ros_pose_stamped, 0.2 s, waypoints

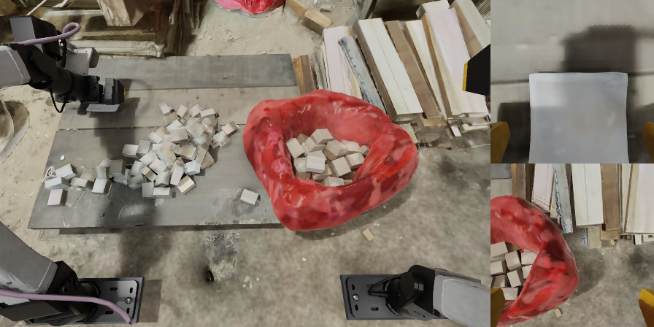R 276 -352 308, 49 1 -87, 1 -100 -1, 94. L 481 378 33, 48 0 -88, -3 -100 -1, 94. Camera 52 0 548, 40 -1 -91, -1 -100 1
right_pose: {position: {x: 0.2764, y: -0.3517, z: 0.3076}, orientation: {x: -0.968, y: -0.002, z: -0.252, w: 0.007}}
right_gripper: {position: 0.0940}
left_pose: {position: {x: 0.4811, y: 0.3779, z: 0.0332}, orientation: {x: -0.969, y: 0.015, z: -0.246, w: 0.001}}
left_gripper: {position: 0.0940}

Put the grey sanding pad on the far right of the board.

right_pose: {position: {x: 0.2764, y: -0.3517, z: 0.3077}, orientation: {x: -0.968, y: -0.002, z: -0.252, w: 0.007}}
left_pose: {position: {x: 0.4842, y: 0.3746, z: 0.0237}, orientation: {x: -0.970, y: 0.008, z: -0.242, w: 0.008}}
